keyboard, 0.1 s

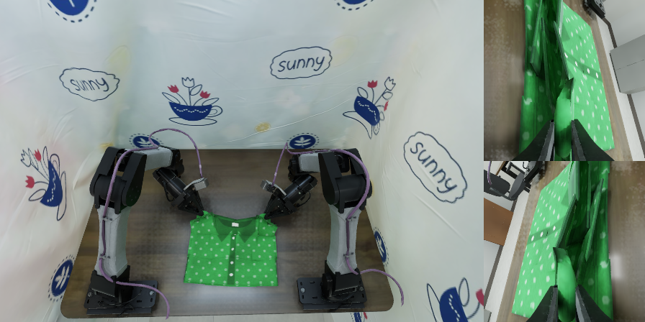R 107 814 325, -75 39 -53, -11 72 69, 11. L -119 813 335, 71 42 -56, -11 -73 -68, 11. Camera 880, 2 83 56, 100 -3 0

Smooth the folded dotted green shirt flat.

R> f2 w2 k1 e1 x11 L> f2 w2 k1 q1 x11
